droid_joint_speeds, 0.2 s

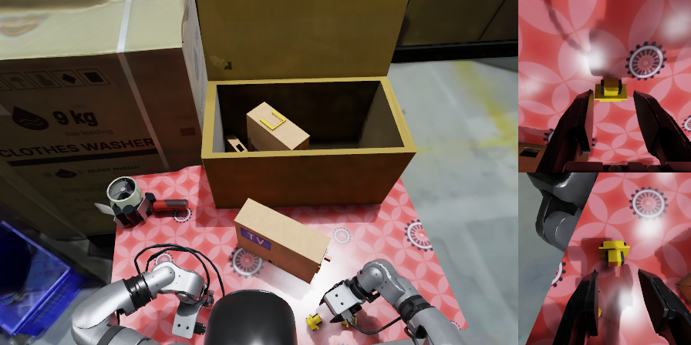R joints -25 -75 40 -3 19 -24 74, 148 -167 51, -32 54 -78, 87 49 -1, 40. L joints -62 78 -68 -28 31 -46 -67, 172 152 43, 1 0 -100, 24 97 0, 39. Camera 3 0 899, 55 1 -83, 0 -100 0

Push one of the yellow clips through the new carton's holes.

[0.00, 0.00, 0.00, 0.00, 0.00, 0.00, 0.00, 0.51, 0.12, -0.08, -0.03, 0.07, 0.22, 0.03, 0.11, 0.51]
